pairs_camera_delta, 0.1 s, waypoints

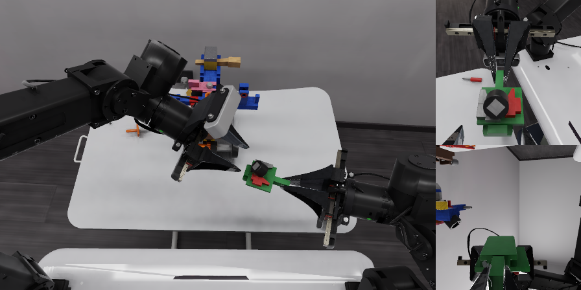R 123 69 490, -92 -17 35, -33 82 -47, 10. L 33 18 467, 85 48 23, -33 81 -48, 44. Camera 700, 3 -48 -88

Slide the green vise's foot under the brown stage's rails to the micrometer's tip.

R: position x=+1 y=-1 z=+1 rotation rx=-0.1 ry=+0.3 rz=+0.3 grip=-10 | L: position x=+20 y=+11 z=+5 rotation rx=+0.1 ry=-0.5 rz=-0.1 grip=-1
